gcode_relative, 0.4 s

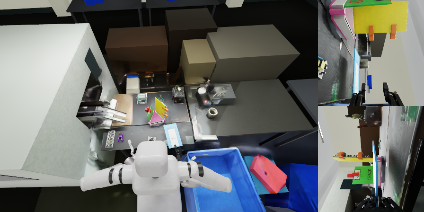R 251 -180 57, 99 14 2, 2 0 -100, 4. L 298 27 129, 71 -70 0, 0 -1 100, 35. Camera -110 -30 1330, 53 -2 -85, -6 -100 -2

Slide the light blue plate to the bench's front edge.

T1 G91 G1 X-6.3 Y-18.6 Z-18.1 A-0.2 B-0.1 C-5.4 S0.0
T2 G91 G1 X0.0 Y0.0 Z0.0 A0.0 B0.0 C0.0 S36.0
